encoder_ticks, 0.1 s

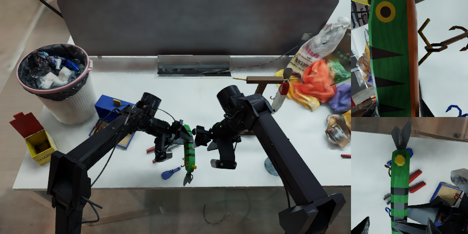R joints 23 110 115 -82 -27 -161, 347 -66 209, -3 48 -87, -13 87 48, 51. L joints -25 122 102 -42 52 151, 397 -19 151, -7 -85 -53, 9 52 -85, 35. Camera -1 6 867, 57 2 -82, 5 -100 1
2312,3297,3359,1118,1744,213,51,1767,3431,3210,1565,2644,3768,35

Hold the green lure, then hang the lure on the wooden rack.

2312,3297,3358,1119,1744,213,52,1767,3431,3210,1565,2643,3768,0
